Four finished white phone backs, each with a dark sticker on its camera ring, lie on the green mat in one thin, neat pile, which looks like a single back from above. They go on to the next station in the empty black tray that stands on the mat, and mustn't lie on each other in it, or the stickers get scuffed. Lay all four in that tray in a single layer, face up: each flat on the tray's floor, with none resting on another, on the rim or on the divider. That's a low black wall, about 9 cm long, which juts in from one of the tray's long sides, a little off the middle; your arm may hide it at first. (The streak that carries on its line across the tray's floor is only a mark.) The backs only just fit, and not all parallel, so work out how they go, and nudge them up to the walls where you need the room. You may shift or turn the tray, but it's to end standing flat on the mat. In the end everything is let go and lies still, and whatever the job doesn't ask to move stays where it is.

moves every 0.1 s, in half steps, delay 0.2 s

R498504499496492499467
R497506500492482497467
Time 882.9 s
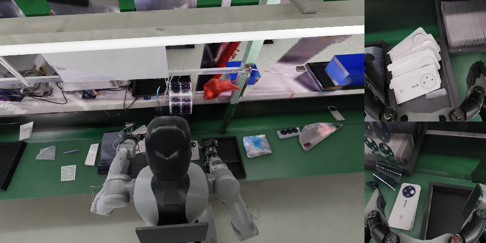C558 R540787386479528594598501522121e577758252 L417781405505557582600500494120e387765282

R498510503489470495479
R498516503486462492500
R499520504482452487500
R496522505481446486500
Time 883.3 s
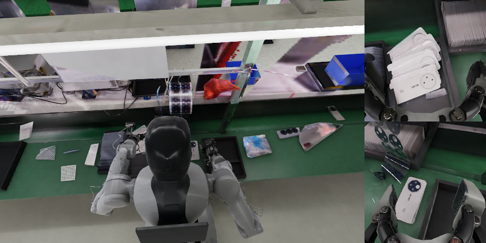C558 R538789386463535586592502538088e584757257 L417781405505557582600500494120e387765282

R497524508484444481500
R495526511485444479500
R490526510487442478500
R489526512488442476500
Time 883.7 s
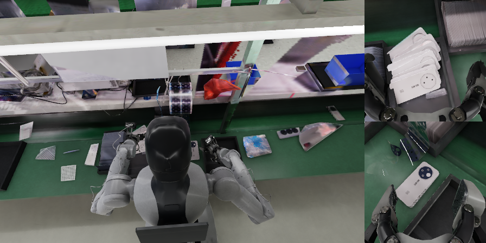C558 R535794385438550560570502571088e599753273 L417781405505557582600500494120e387765282

R489524512490444476500
R488522513493444475500
R484520515496442475500
R481516519498442476500e493470629
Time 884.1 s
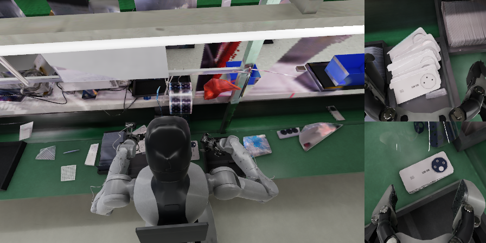C558 R532801384429566524534502594088e607748297 L417781405505557582600500494120e387765282

R476514520502444477500e512396650
R487520515504440471500e502342667
R495526511506432465500e473324676
R505532514511422458500e435300690
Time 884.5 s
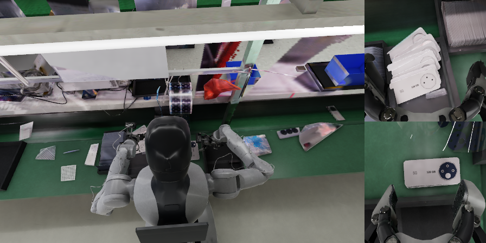C558 R526804385433575498498501600088e606743320 L417781405505557582600500494120e387765282

R520538517515414452500e408308683
R538540525523406445500e386318670
R555540533530404442500e379344642
R559536538533406445500e381378609
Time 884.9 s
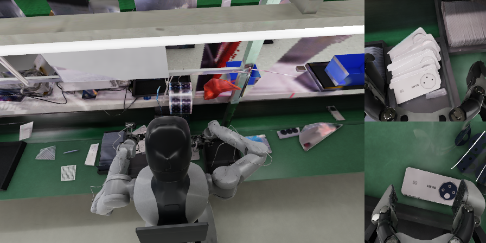C558 R515809383443580480465499594088e599727341 L417781405505557582600500494120e387765282

R538528535531420458500e400424569
R503524517524436478500
R492528504521442485500
R492530501521442488500
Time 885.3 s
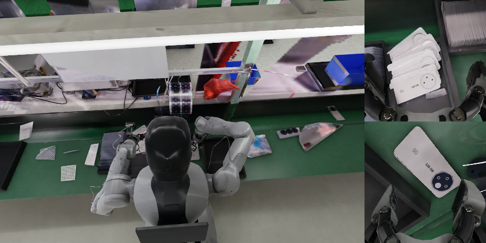C558 R522816388483596477419500558088e580709360 L417781405505557582600500494120e387765282

R494528498523442492500e448468517
R498526496524442495500e453464513
R506518499519452494500
R504514498515466496500
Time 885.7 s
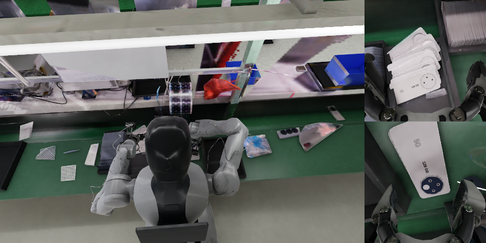C558 R520822390497599490402499519088e570705364 L417781405505557582600500494120e387765282

R501508498508480499500
R501506496503488500500
R500502500503494500500
hold
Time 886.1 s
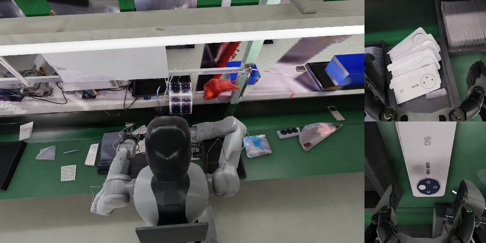C558 R520825390500600499400500497088e566702365 L417781405505557582600500494120e387765282

hold
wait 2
R498512499
R498526499
R500540497
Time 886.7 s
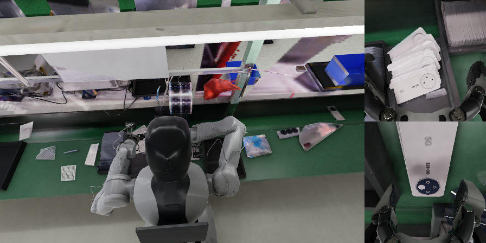C558 R520825389500600500400500495088e566702365 L417781405505557582600500494120e387765282

R501546498500498500500
R501536498
R501526498
R500514500
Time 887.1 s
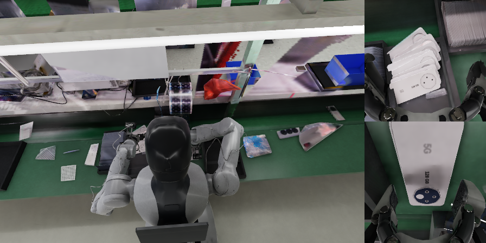C558 R520832389500600500400500494088e564707365 L417781405505557582600500494120e387765282

R500508500
R499504502500500500475
R499504502500500500475
R500502500500500500484
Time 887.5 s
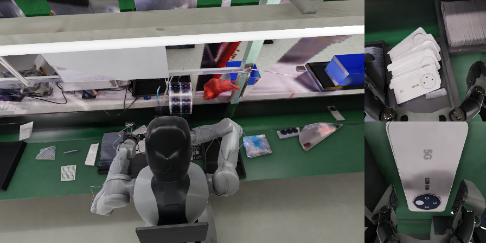C558 R520835389500600500400500494084e563709366 L417781405505557582600500494120e387765282

R503502500500500500494
R503502500500500500494
R503502500500500500494
R503502500500500500504
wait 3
R502488501
R502476501
R500454500
